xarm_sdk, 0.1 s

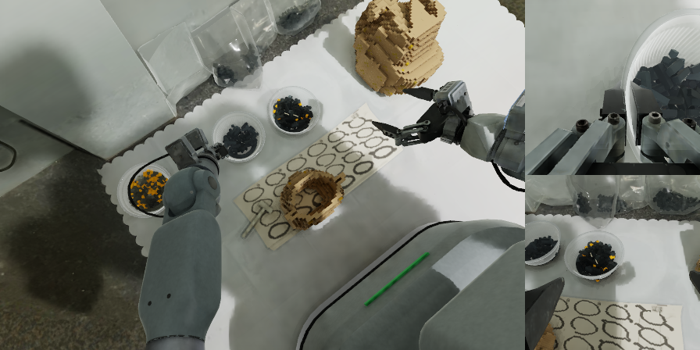R 309 -208 248, 81 12 -57, 14 -99 0, 101. L 531 110 38, 48 -36 -80, -20 -93 30, 5. Camera 244 164 790, 18 -13 -97, -60 -80 0
right.set_servo_cartesian([308.5, -208.4, 247.9, -179.7, -55.1, 8.0])
right.set_gripper_position(850)
left.set_servo_cartesian([530.6, 110.3, 38.2, 159.2, -31.2, -1.1])
left.set_gripper_position(44)

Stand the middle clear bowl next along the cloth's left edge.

left.set_servo_cartesian([530.5, 110.4, 43.6, 159.2, -31.2, -1.2])
left.set_gripper_position(0)
